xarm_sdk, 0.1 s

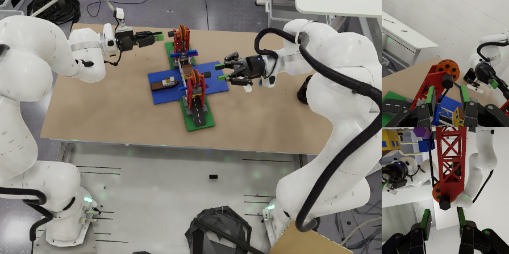R 428 -123 184, -27 96 0, -96 -27 0, 38. L 590 100 185, 27 -96 0, -81 -23 54, 38. Camera -224 -27 1051, 44 0 -90, 4 -100 2
right.set_servo_cartesian([428.4, -123.0, 184.3, -81.9, 89.9, 24.0])
right.set_gripper_position(397)
left.set_servo_cartesian([589.8, 99.9, 184.7, 90.4, -57.5, 15.4])
left.set_gripper_position(395)

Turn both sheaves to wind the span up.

right.set_servo_cartesian([426.9, -122.9, 184.2, -102.4, 89.8, 3.5])
left.set_servo_cartesian([589.6, 99.9, 184.7, 90.4, -57.5, 15.4])
left.set_gripper_position(392)
